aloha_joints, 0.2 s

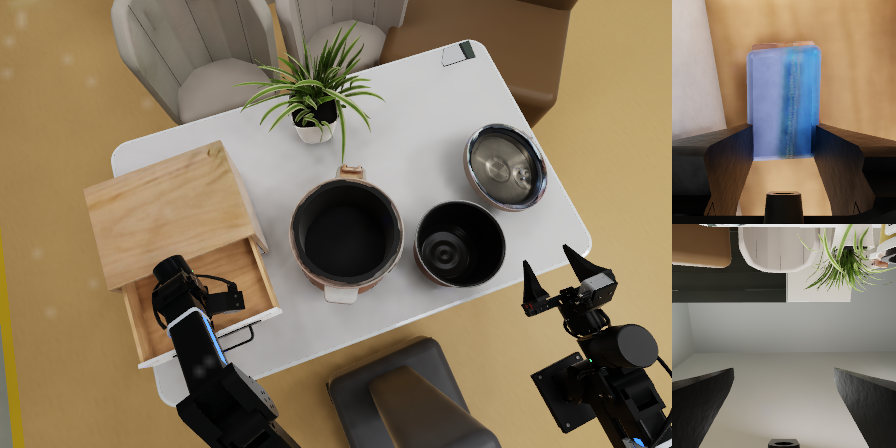R joints -3 0 0 0 0 -2, 246 -274 348, 100 -4 -6, 4 100 0, 84. L joints 14 141 107 -55 -14 113, 435 431 143, -6 26 -96, 99 -13 -10, 36. Camera 271 151 1064, 26 -11 -96, -39 -92 0
[0.251, 2.464, 1.862, -0.965, -0.237, 1.976, 0.43, -0.052, -0.008, 0.000, -0.008, 0.000, -0.032, 1.00]

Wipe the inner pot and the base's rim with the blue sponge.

[0.252, 2.424, 1.913, -1.056, -0.236, 1.965, 0.00, -0.052, -0.008, 0.000, -0.008, 0.000, -0.032, 1.00]
